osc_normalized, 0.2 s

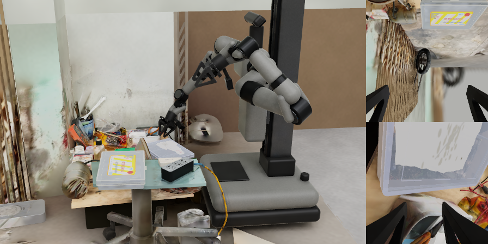R 372 -409 67, 46 26 -85, 62 59 51, 41. L 275 242 538, 78 -2 -63, 2 100 -1, 89. Camera 489 1797 946, -10 -93 -34, -99 10 0

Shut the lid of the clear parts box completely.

[0.000, 0.002, -0.022, 0.003, -0.003, 0.000, 0.07, 0.000, 0.000, 0.000, 0.000, 0.000, 0.000, -0.98]
